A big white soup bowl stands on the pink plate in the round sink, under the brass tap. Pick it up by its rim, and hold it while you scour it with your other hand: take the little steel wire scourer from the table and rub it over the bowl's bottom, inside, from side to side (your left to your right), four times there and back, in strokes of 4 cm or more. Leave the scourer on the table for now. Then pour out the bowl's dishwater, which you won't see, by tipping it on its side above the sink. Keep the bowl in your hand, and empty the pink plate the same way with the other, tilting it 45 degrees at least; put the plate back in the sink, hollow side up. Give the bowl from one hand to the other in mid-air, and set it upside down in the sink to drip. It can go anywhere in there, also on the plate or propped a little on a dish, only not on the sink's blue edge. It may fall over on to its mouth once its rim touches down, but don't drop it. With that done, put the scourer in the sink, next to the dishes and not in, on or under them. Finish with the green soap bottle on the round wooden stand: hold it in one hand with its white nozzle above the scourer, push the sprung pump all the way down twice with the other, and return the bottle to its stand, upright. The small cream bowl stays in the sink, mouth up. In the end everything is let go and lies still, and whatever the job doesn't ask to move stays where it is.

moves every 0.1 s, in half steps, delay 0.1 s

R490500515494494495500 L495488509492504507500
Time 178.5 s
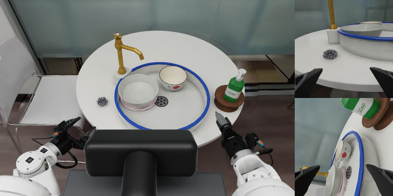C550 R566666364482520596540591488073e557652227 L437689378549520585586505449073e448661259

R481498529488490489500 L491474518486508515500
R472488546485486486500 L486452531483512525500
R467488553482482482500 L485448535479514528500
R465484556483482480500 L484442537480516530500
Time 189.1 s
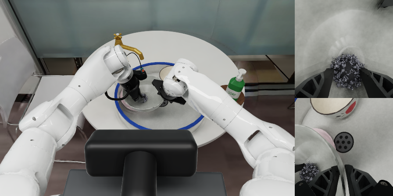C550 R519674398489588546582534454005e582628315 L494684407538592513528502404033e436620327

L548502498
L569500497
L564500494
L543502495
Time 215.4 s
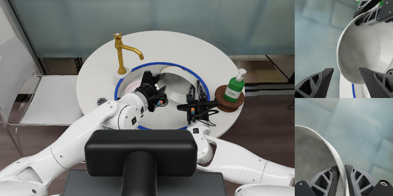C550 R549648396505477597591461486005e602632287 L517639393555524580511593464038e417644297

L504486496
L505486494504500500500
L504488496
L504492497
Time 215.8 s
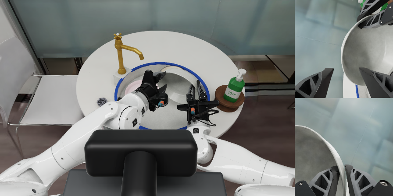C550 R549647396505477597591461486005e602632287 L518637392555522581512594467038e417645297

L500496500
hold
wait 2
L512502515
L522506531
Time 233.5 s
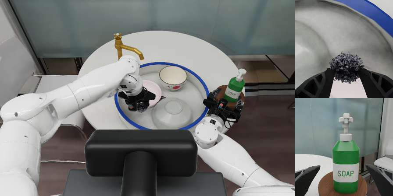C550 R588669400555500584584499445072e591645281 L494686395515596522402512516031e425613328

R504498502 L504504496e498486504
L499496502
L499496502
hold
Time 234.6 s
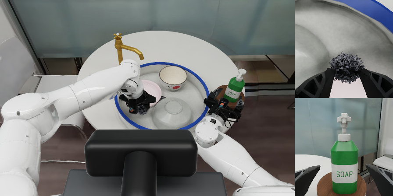C550 R589669400556500583583500444072e591646282 L494692395515596522402512517031e426613328

L503530499
L503518499
L501516498
L501516498
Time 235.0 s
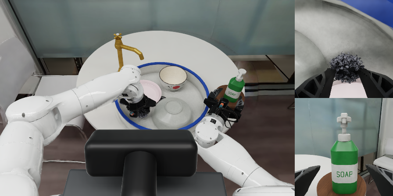C550 R589669400556500583583500444072e591646282 L494696395515596522402512517031e427615327

L501518498
L503516499e504494504
L503516499e504494504
L499514502
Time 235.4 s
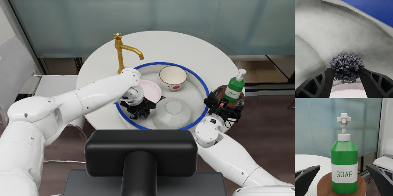C550 R589669400556500583583500444072e591646282 L494699395515596521402512517031e428615327

L501508503
L501504498500500500532
L503502499500500500532
L501502498500500500525
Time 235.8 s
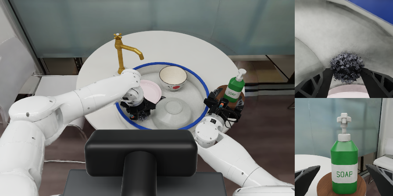C550 R589669400556500583583500444072e591646282 L494700395515596522402512517055e428615328

L500502500500500500506
hold
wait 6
R515500519 L496478494
R528500539 L493454487
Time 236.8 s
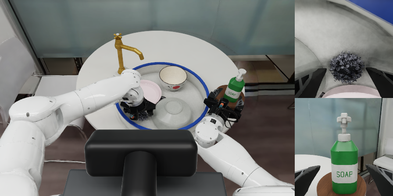C550 R589669401556500583583500444072e591646282 L494700394515596521402512517060e428615328

R537496550500504500500 L491436491
R537496555 L488432492
R535494554 L488434492
R535496551501502498500 L488438492
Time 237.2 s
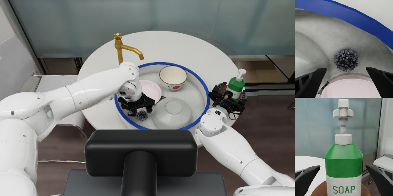C550 R597669412557500582582500443072e588645288 L492687391515597521402512517060e422610327

R519496530501502498460 L493462496
R504498511500502500460 L497486501
R497500501500500500460
R497500501500500500460
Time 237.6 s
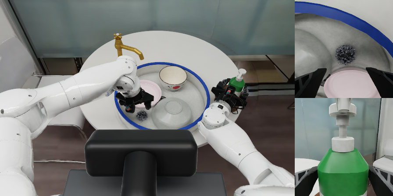C550 R600669416558500581581500442062e587644292 L492682391515596522402512517060e420608327

R497500501500498500460
R495466502 L501480507504502496500
R490432502 L504460513510504494500
R467430503503496499490 L503448520513504493500
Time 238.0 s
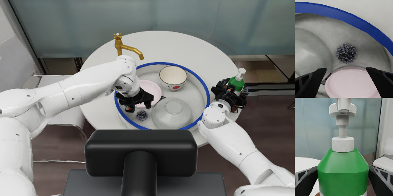C550 R599664416558501582582499442062e587644292 L492679392518595524403513519060e419607327

R442454504504492500490 L505452516511506492500
R426470505503490499490e479514501 L503454517511506492500
R446480504501494498490e481514502 L501470512507504495500
R449484503502494501490 L502472510506502496500
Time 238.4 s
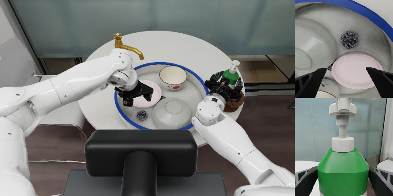C550 R588658416554500584584500446062e587644292 L493671395524592530404517523060e415605326

R440484503502492501490 L504466511509504496500
R421480505502490501490 L505456516512504495500
R445482503503494499490 L501470512506502496500
R444482505503492499490 L504470511507504495500
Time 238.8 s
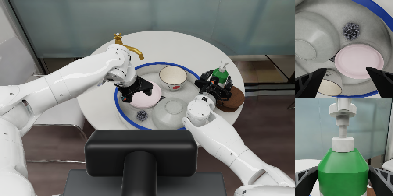C550 R576656417550501586586500450062e583646293 L494664397527590534405518526060e413603325

R435482505501492498490 L505466512510506494500
R419478504503490499490 L503460515510504494500
R442480504503494499490 L502470510506502496500e492482498
R445484503502494501490 L502472510506504496500e490480497
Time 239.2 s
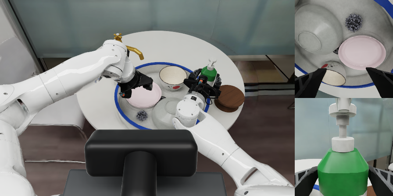C550 R564654417546501589589499454062e579647295 L495658399531587538407520530060e411602324

R434486502502492501490 L504468511510506494500
R421486500503490499490e463514506 L500464513512504495500
R444486501503492499490e471512503 L500474509506502496500
R445498499500492500490 L502474510507504495500
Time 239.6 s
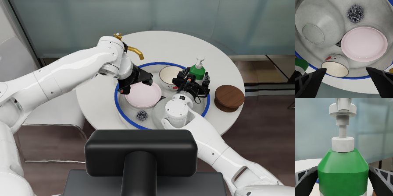C550 R551653417541500591591500459062e573649297 L496653401536583542408522534060e409600323

R437500497501492498490 L502472510511506492500
R421500496502490501490 L500470509513506493500
R445496499502494501490 L499482506507502495500
R446500495503494499490 L501484507507502495500
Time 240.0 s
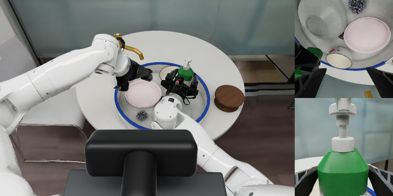C550 R539654417537501593593500463062e568650298 L496647402541579546411524539060e407599322

R437506493503492499490 L501482507511506492500e485492490
R423512492500490500490 L501478507513506493500e481492488
R446506495501494498490 L495486506508502497500
R448508492503494499490 L500486504508504493492
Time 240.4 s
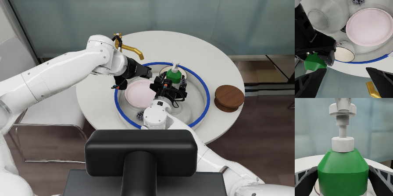C550 R529657415533501594594500467062e563651299 L497645404546574550413525543060e405599320

R440514490503494499490 L500486504511506492492
R428522488502490501490 L496488504513506493495
R449514490502492501490e469510491 L498492504510504494500
R450516488501494498490e467508490 L496494503508502493468
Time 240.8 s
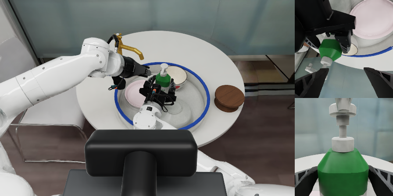C550 R516660413528500596596500472062e556653299 L497642405552567554416526549053e402600317

R444524487500494500490 L499492502510504494468
R439522487500492500490 L496492503510506494482
R449516490500494500490 L498492504507504495500
R470506494 L496496503
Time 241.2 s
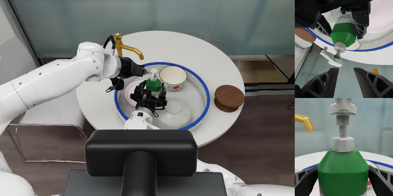C550 R507666411525501597597500475062e550653298 L497640405556561556419526553022e399601315

R473504495503496499490 L500496500504502497477
R475504496 L500494500506502496477
R471506494501496498490 L497496501506502496491
R475500496
